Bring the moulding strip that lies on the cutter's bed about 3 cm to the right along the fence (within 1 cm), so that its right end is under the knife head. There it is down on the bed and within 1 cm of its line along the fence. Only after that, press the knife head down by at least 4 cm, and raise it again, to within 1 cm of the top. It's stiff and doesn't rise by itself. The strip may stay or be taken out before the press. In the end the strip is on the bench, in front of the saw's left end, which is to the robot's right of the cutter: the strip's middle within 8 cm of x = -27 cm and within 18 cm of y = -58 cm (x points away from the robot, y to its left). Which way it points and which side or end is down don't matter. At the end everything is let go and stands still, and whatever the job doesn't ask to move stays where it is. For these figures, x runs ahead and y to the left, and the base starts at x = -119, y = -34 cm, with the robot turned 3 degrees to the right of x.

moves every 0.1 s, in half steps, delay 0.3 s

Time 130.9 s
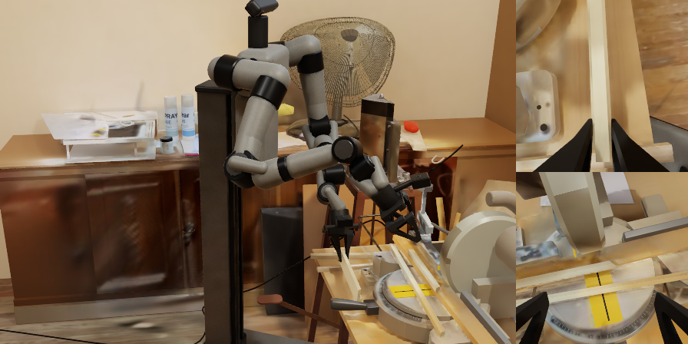C520 R592658585567574493489500401089e487631623 L557705634507582444400506497015e547637739

hold
L490506497
L484510495
L483512493
L489506493
L494506496
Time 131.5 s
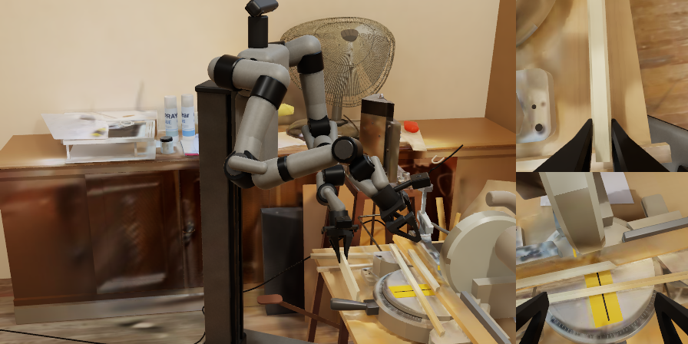C520 R592658585567574493489500401089e487631623 L556706634506583444400505497015e546637738

L497510497
L497512499e487508500
L497512499e485510501
L496512499
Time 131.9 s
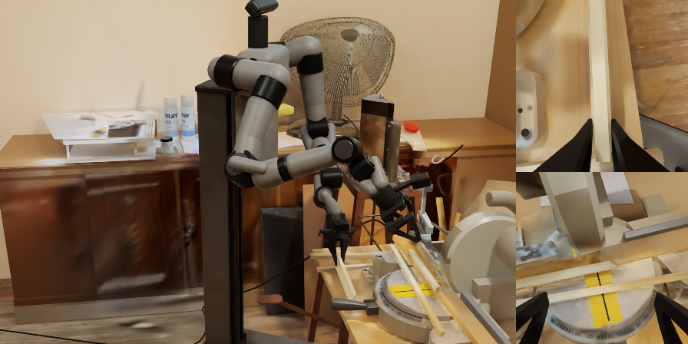C520 R592658585567574493489500401089e487631623 L554707633506583444400505497015e545638737

L499508498
L502504499499500498526
L501500497497500499526
L501498497497500499520
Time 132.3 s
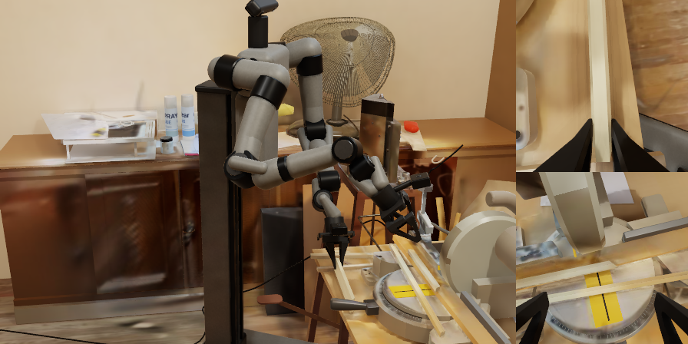C520 R592658585567574493489500401089e487631623 L553710633506583444400505497015e543639737

hold
hold
hold
hold
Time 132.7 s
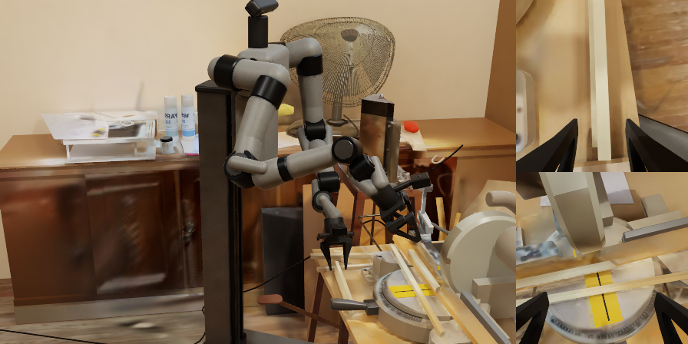C520 R592658585567574493489500401089e487631623 L553710632506582443400506497039e542639737

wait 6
R501488516500494500460 L500474500500500500506
R504478535502486499460 L500446500500500500506
R508470552502478499460 L500428506500498500479
R507470557502476499460 L504430518502500499476
R505476551502480499462 L502446523503500501487
